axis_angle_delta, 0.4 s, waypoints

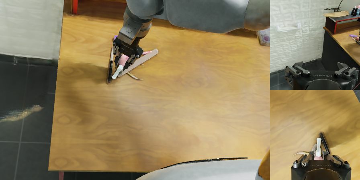R 503 2 28, -9 6 -99, 55 84 0, 24. L 298 588 283, 72 -39 -57, -47 -88 1, 102. Camera 5 197 849, 44 -25 -86, -11 -97 22

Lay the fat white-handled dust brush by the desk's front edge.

right position: 0.0 0.0 -0.6; rotation: 0.11 0.52 0.84 0.6; gripper: 2.3
